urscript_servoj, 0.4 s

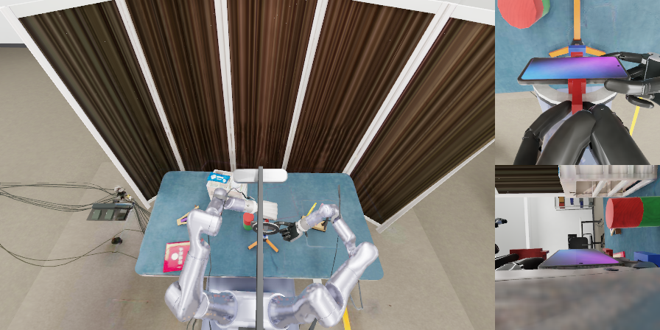R joints 42 -76 70 -71 112 79 -71, 367 -116 210, 36 93 -3, -5 -1 -100, 77, tips -19 85 130, -32 144 144, -31 74 86, -43 74 67, -58 71 57. L joints -124 -69 44 -78 93 67 -31, 379 -69 288, -20 1 -98, -8 -100 0, 9, tips 16 99 109, 43 104 137, 34 77 77, 47 83 63, 62 81 51. Camera -63 18 1289, 62 2 -79, 3 -100 0
servoj([0.7277, -1.3289, 1.2176, -1.2392, 1.9479, 1.3791, -1.2463]) # right
rq_move(51) # right
set_thumb([-0.019, 0.085, 0.130]) # right
set_index([-0.032, 0.144, 0.144]) # right
set_middle([-0.031, 0.074, 0.086]) # right
set_ring([-0.043, 0.074, 0.067]) # right
set_little([-0.058, 0.071, 0.057]) # right
servoj([-2.1595, -1.2104, 0.7730, -1.3536, 1.6185, 1.1634, -0.5397]) # left
rq_move(231) # left
set_thumb([0.016, 0.099, 0.109]) # left
set_index([0.043, 0.104, 0.137]) # left
set_middle([0.034, 0.077, 0.077]) # left
set_ring([0.047, 0.083, 0.063]) # left
set_little([0.062, 0.081, 0.051]) # left

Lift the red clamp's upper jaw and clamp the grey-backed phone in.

servoj([0.7285, -1.3289, 1.2131, -1.2402, 1.9465, 1.3847, -1.2453]) # right
rq_move(172) # right
set_thumb([-0.019, 0.084, 0.130]) # right
set_index([-0.032, 0.143, 0.144]) # right
servoj([-2.1439, -1.2317, 0.7616, -1.3563, 1.6038, 1.1528, -0.5127]) # left
rq_move(255) # left
set_thumb([0.017, 0.099, 0.110]) # left
set_index([0.043, 0.105, 0.137]) # left
